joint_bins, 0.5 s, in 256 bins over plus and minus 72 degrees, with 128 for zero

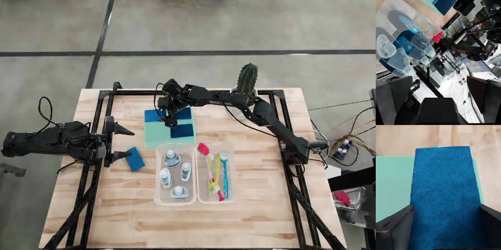R joints -22 144 121 -26 -18 -19, 196 149 78, -5 70 -71, 100 7 -1, 53. L joints -1 13 20 -25 -1 46, 0 233 213, -1 -96 -28, 70 -20 68, 79. Camera -255 13 928, 42 1 -91, 0 -100 -1

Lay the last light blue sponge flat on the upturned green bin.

128 128 128 128 128 128 234 123 137 134 118 119 98 254
